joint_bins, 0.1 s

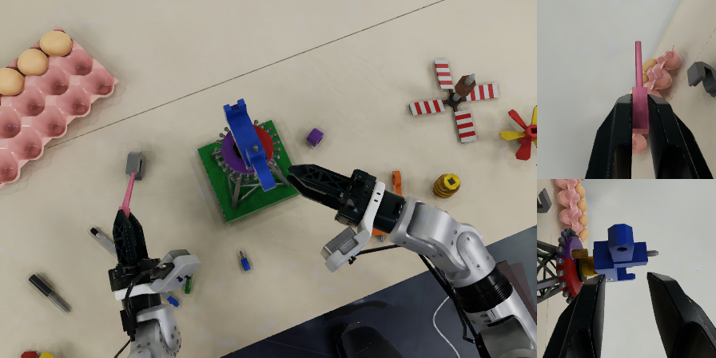R joints -19 -27 2 -15 -47 -30 20, 314 -45 168, 67 74 -1, 4 -3 100, 29. L joints -29 53 -52 -3 6 17 46, 354 181 98, 99 -10 8, 4 -41 -91, 10. Camera 141 53 829, 26 -9 -96, -33 -94 0

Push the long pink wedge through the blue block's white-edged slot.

126 130 130 129 125 129 127 88 122 131 123 132 136 120 124 0
